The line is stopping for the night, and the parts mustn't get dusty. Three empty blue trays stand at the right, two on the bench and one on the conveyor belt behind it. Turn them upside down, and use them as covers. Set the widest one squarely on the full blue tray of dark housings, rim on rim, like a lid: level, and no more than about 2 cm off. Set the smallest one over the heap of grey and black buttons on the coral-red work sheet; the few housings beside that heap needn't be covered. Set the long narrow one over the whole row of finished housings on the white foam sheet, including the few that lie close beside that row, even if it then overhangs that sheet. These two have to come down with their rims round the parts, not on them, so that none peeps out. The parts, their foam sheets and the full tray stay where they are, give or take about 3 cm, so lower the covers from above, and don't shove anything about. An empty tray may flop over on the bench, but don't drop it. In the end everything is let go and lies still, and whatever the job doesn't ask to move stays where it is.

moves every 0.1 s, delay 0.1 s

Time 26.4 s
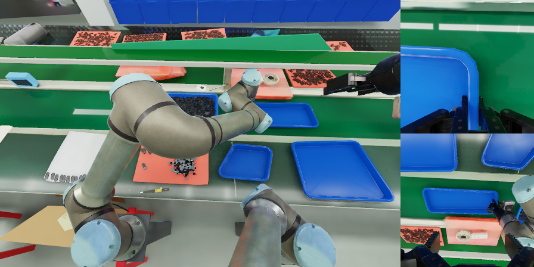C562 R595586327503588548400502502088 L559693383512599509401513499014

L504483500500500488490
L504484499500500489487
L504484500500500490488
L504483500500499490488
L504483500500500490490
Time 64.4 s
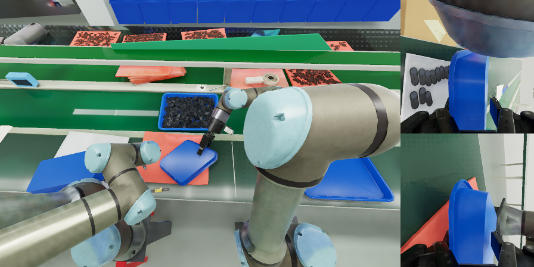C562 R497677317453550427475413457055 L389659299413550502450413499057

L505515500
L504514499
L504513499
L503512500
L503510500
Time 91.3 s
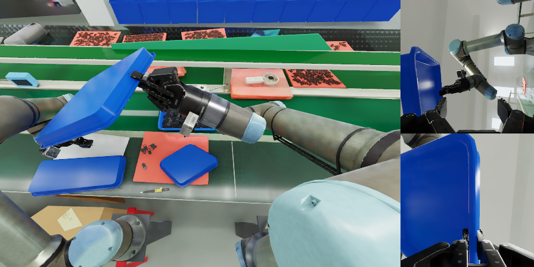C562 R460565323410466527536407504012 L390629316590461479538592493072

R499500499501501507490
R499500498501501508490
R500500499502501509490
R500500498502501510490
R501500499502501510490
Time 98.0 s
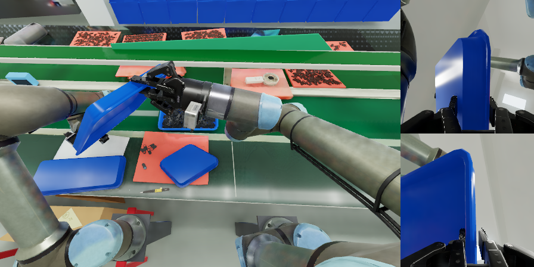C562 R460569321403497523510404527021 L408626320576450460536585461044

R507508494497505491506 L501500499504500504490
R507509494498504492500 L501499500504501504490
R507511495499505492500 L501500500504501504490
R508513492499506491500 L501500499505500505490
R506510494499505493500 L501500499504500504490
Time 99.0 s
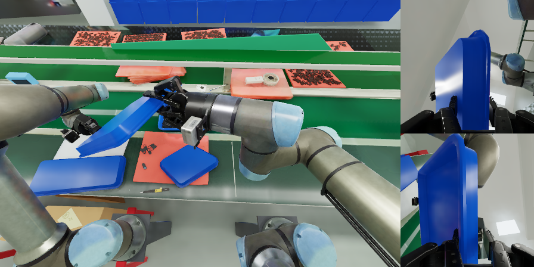C562 R467579316410521539491405530036 L409628319581465454523593471044

R505510497499503495500 L502502501503500503490
R505510498500502496500 L502502502503500503490
R506511500501502496500 L502503503503500503490
R509514500501503495500 L503504505504500504490
R509514500500503495505 L504504506504500504490
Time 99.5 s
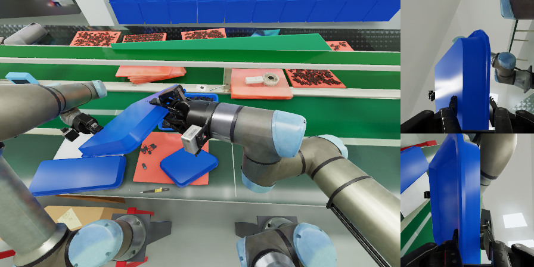C562 R470585315414528543485406531036 L410629320583471452519595475044

R509514500500503495500 L504505505504501504490
R509514500501503495500 L504505505504500504490
R509514501501503495500 L503504505503500503490
R508513502501502495500 L503504506503500503490
R508514503500502496500 L504505507503500503490
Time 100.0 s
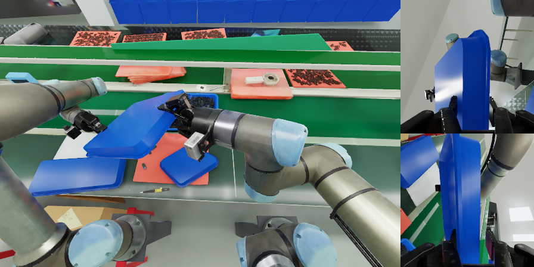C562 R474591315419534547479407531040 L411632322584478451514597480044

R508514504500501496500 L505505507503500504490
R508514504500501496500 L505505507504499504490
R508513504501501496500 L504504507504499504490
R508514504501501496500 L504505507504499503490
R509514504501501496500 L504505507503500503490
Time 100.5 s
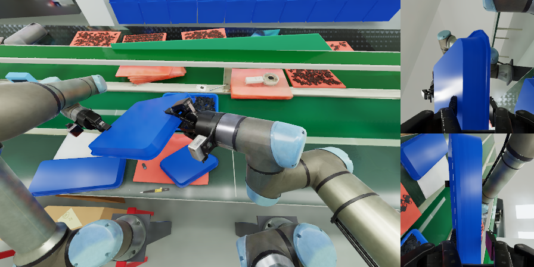C562 R477598317422539549474409531040 L413635325586485451509598485044

R507512504500500496500 L504504506502500503490
R507511505500500497507 L504504507502500503490
R507511506500499497507 L504504507503499503490
R508513506501499497507 L505505508503499503490
R507514506500499497500 L504504508503499503490
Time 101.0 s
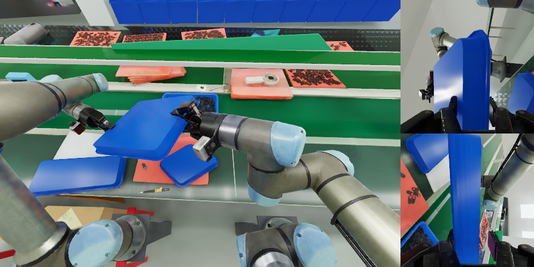C562 R481603319424543549468410530047 L414637328587490451504599488044

R507514506500499497500 L505505508503499503490
R507514507 L505504508503499503490
R507514506500499497500 L505505508503499503490
R506511506 L504504506502499503490
R506511506500499497500 L504504506502499503490
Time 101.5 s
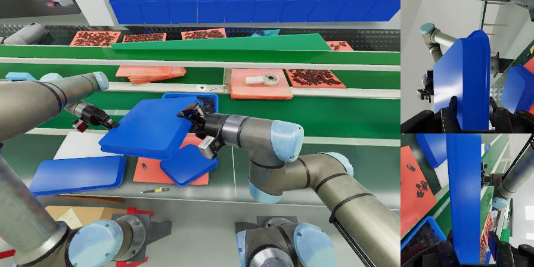C562 R484610322426547548464412530048 L416640331587496452500600492044

R506511507500499498500 L504504507502499503490
R506513507500498497500 L505505508502499503490
R506513508500498498500 L505504508502499503490
R507513508500498498500 L505504508503499503490
R507513508500498498500 L504504507503499502490
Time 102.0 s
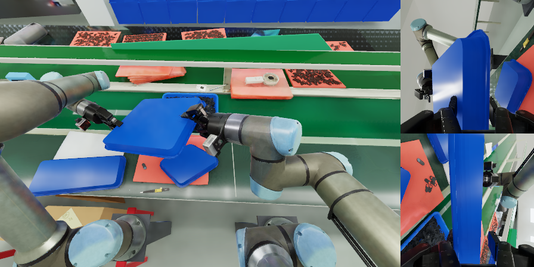C562 R487615325426549546460413529048 L418642334588501453496600495044

R507513507500498498500 L504505507503499502490
R506511507500498498500 L504504506
R505511507 L505504507501500503490
R505511508501499499500 L505503507501499503490
R506512509 L505504508502499503490
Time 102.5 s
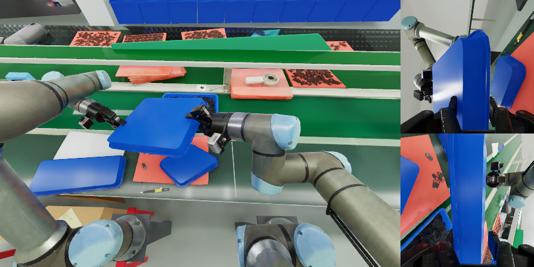C562 R490621328427551545457414528048 L420645337589506454492600497044

R506512508501498500500 L505504508502499502490
R506512508 L505504508502499502490
R506512509501498500500 L505504508502499503490
R506513509 L505504508502498503490
R505511508501498500500 L504503507502499502490
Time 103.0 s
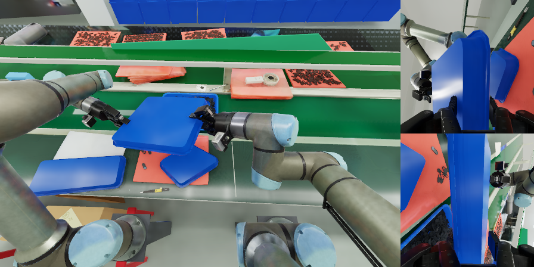C562 R493626332426551544456414525048 L422647341589511456488599500044

R504510508500498500506 L504504507502499502490
R505510509500498500506 L504504507
R506511510501498500505 L505505508501499502490
R506511510 L505504508501499502490
R506511510 L505504509502498503490
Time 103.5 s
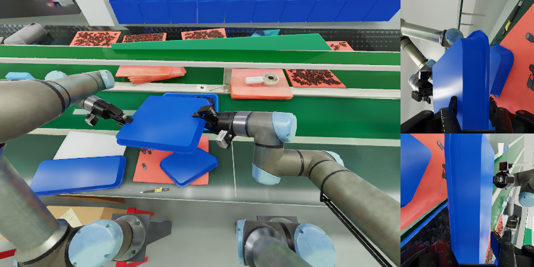C562 R495631336425551543455414523053 L423650344589514458485599502044

R505511510500499500500 L505504508502498503490
R505511510501498500500 L505504508502498502490
R504509509 L504503507
R504508509 L504503507501499502490
R505509510501499500500 L504504507
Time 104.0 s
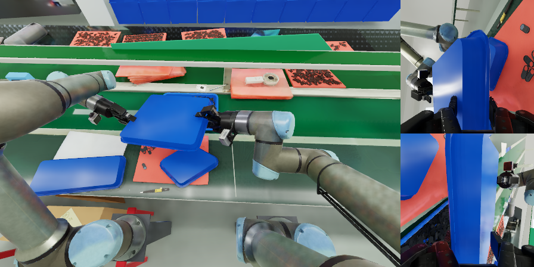C562 R498636340425551542454414522053 L425652347590518460482598504044

R506510512 L505505509501499503490
R506510512501498500500 L505504508502499502490
R505510512 L505505509502498502490
R505510511501498500500 L505504508502498502490
R505510511 L505504508
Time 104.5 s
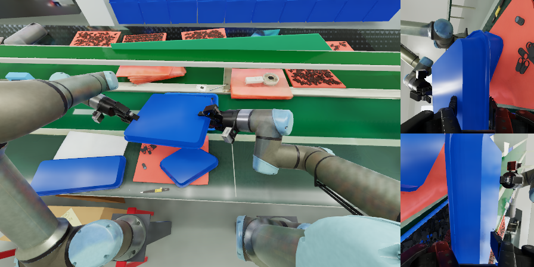C562 R500641345424551541453414520053 L427655350590522463479597506044

R505508510501498500500 L504503507501499502490
R504508511 L504503507
R504509511501498500500 L504504508501499502490
R505510512 L505504508501499502490
R505510512501498500500 L505504509501498502490
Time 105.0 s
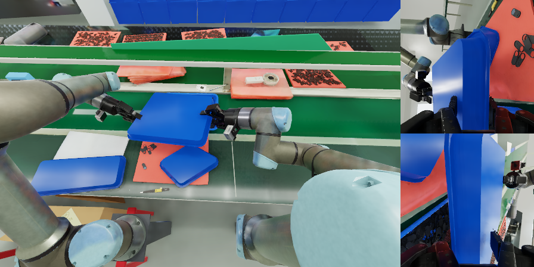C562 R502646350423551539452414518053 L429657354590525464476597507044

R505509512 L505504508501498502490
R505509512501498500500 L505504508502498502490
R505510512501498501500 L505504508502499502490
R504508511 L504502507
R504508511501498501500 L504503507501499502490
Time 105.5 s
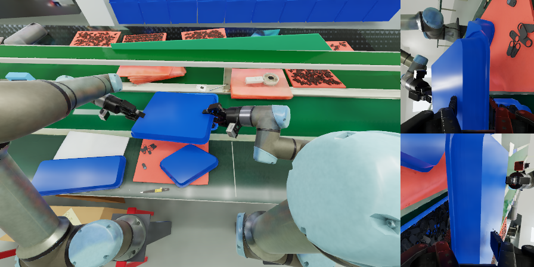C562 R505651355422550538452414516053 L431659357590529467473596508044

R504508511 L505503509
R505509513 L505504509501498502490
R504509513500498500500 L505503509501498502490
R504509513 L505505509
R504509513501498500500 L505504509501499502490
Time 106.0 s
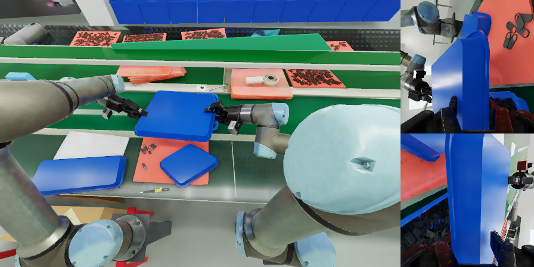C562 R507655360421550536451414514053 L432661361590532470469595509044

R505510513 L505504508501499502490
R504508511501498500500 L505503508
R504507511501498500504 L505503507500498501490
R503507512 L505503508
R504509514500499501500 L505504509501498501490
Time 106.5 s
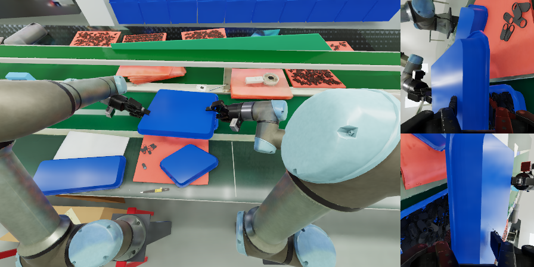C562 R508659365421550535451414512057 L434663365590534472467594509044

R504508514500498500500 L505504509
R505508514 L505504510501498502490
R504508514501498500500 L505504510
R505509514 L505504509500498502490
R504507512501498501500 L505503507
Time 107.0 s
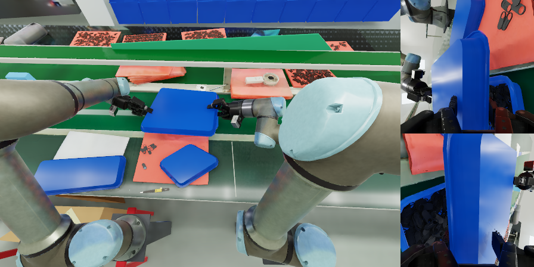C562 R510663371420550533451414510058 L436666369590536475465593509044

R504507512 L505503508501498501490
R504506513500498500500 L505503509
R504506515 L505504510500498501490
R504506515500498500500 L506504510
R504507515500498501500 L506504510500498501490
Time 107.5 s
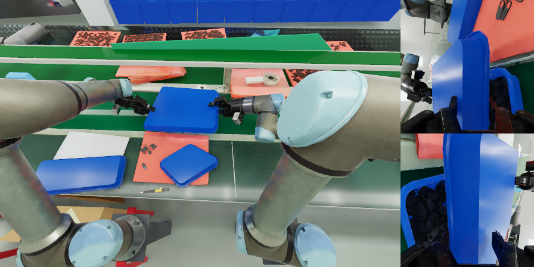C562 R512666377419550532450414509058 L438667372590538477463593509044

R504506515 L506504510
R504506514500498501500 L505503510501498501490
R503505512 L505503509
R503503512500498500500 L505502508500498500490
R503501512 L504502507
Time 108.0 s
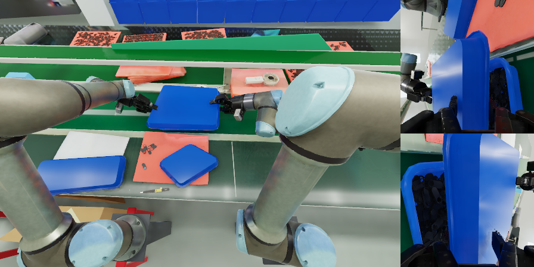C562 R514669383418549529450413507058 L440669376590539480462592509044

R503501512500498500500 L504501507500498500490
R502502510 L504501507
R502501509500498500500 L504500506
R502500508 L503500505500499500490
R502500507 L503500505
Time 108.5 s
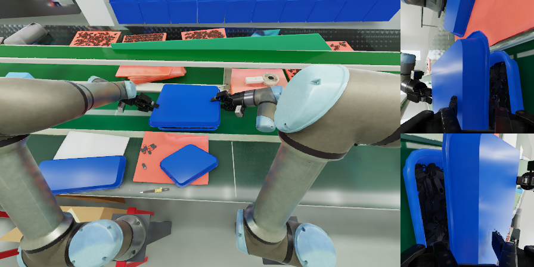C562 R515669387418550527450414506058 L441670379590539482462592508044

R501501507 L503500504
R501500506500499501500 L503500504
R501500506 L503500504
R501500505 L503500504500499500490
R501500505 L502500503
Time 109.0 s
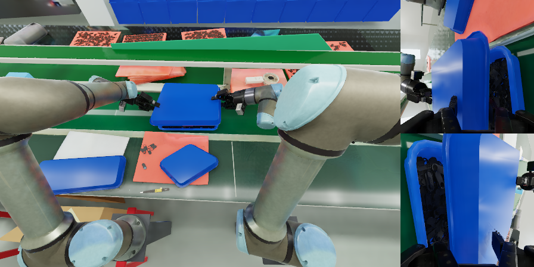C562 R516669390417550527450414506058 L442670381590539482461592508044

R501500504 L502500502
R500500503500499500500 L502500502
R500500503 L502500502
R501500504 L502500503
R500500503 L502500502
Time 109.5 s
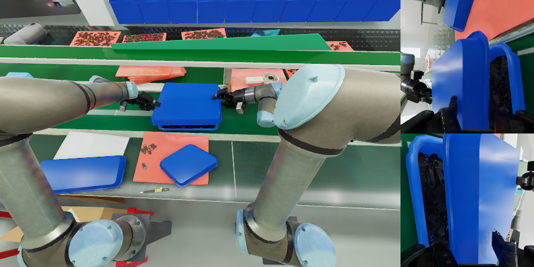C562 R516670391417550526450414505058 L443670382590539483461592507044

R500500503 L502500502500499500490
R500500503 L502500502
R500500504 L502500502
R500500503500499501500 L502499502
R500500503 L502499502
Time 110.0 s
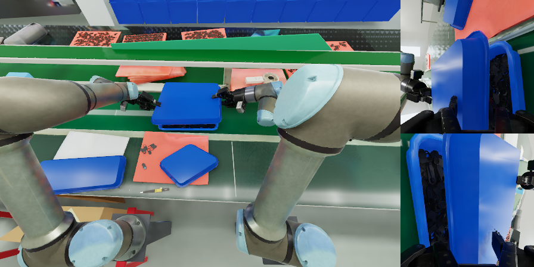C562 R517670392417550526450414505058 L443670383591539484461592507044

R500500503 L502499502
R501500503 L502499503
R500500502 L502500502
L501499502
L501499501
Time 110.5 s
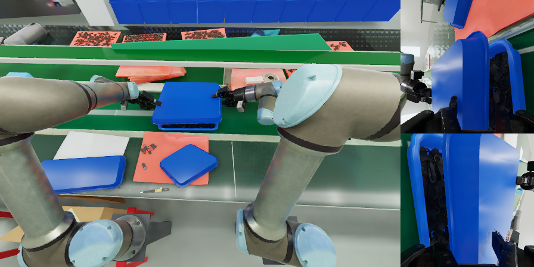C562 R517670393417550525450414505058 L443670383591539484461592507044

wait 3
R499504500 L500504500
R498509500 L499508500
R497513500 L498511500
R496514499500500501500 L498511500499500501490
R497515499 L498512500
R498515498499500502500 L499512500
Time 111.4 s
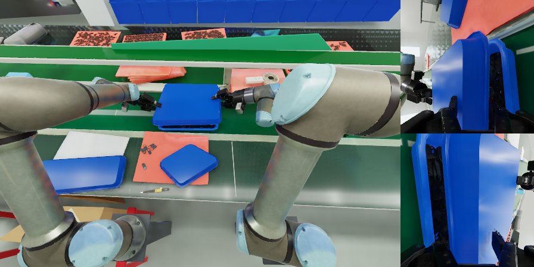C562 R516675393417549526450413505058 L443675383590540484461592506044

R505509499 L500508500
R511503499 L500503500
R515500499
R515499500
R515500499
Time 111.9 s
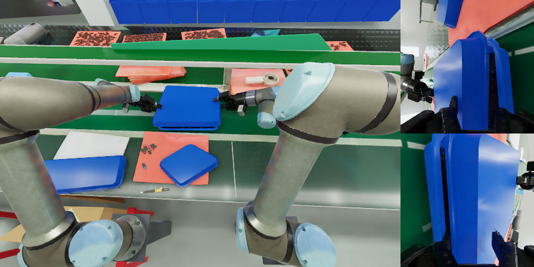C562 R520677393416548525451413505057 L443677383590540484460592506043

R515499500
R511494497500500500516 L500500500500500500514
R507489494500500500516 L500500500500500500515
R505486492500500500515 L500500500500500500515
R506486492 L500500500500500500510
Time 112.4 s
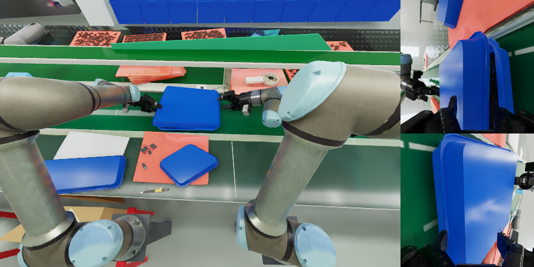C562 R525674391416548525451413505073 L443677383590540484461592506056

R506487492
R506486492
R505487492
R504491494
R504491494500500500515
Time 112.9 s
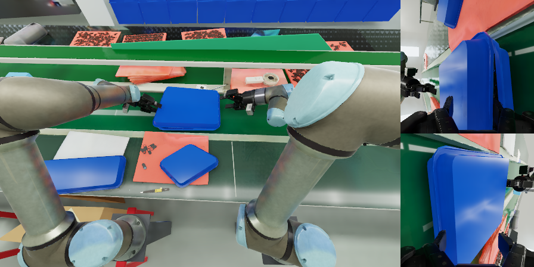C562 R527669388416548525451413505073 L443677383590540484461592506055

R504490494500500500515
R505486492500500500514
R505487492
R506486491
R506487492
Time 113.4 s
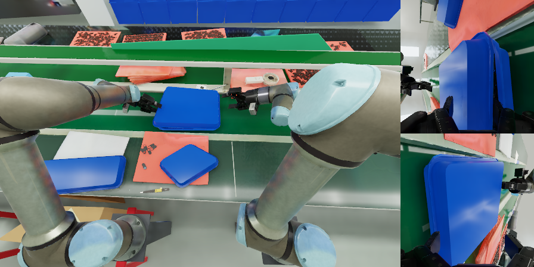C562 R529663385416548525451413505088 L443677383590540484461592506055

R506486492
R504491495
R502496497 L494500501
L488500502
L483500503
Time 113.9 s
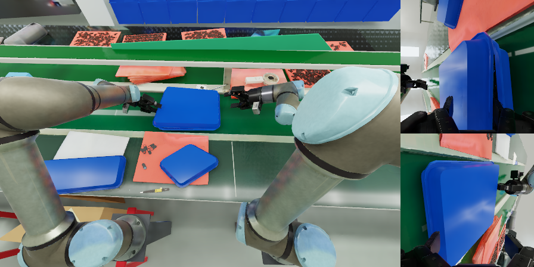C562 R530660383416548525451413505088 L441677383590540483461592506055

L489499503
L489499503
L487500503
L482500504
L487495500500500500516
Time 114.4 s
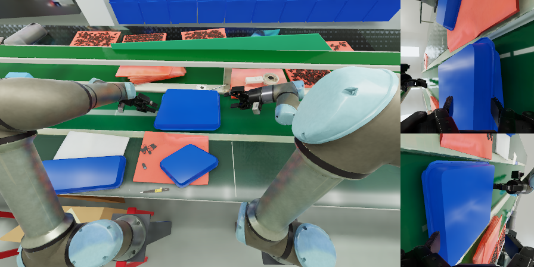C562 R530660383416548525451413505088 L435677384590540483461592506055

L491489497500500500516
L495485494500500501516
L494484494
L495484494
L494484494
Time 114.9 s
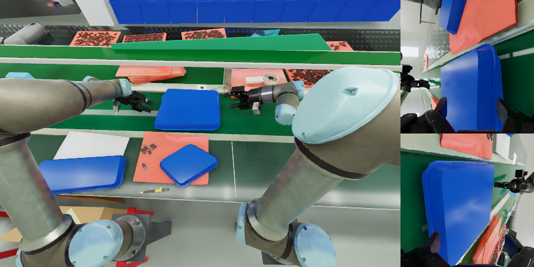C562 R530660383416548525451413505088 L432672382590540483460591506072

L494484494
L495486494
L495487495501499500516
L496488495501499500516
L496488496501500500515
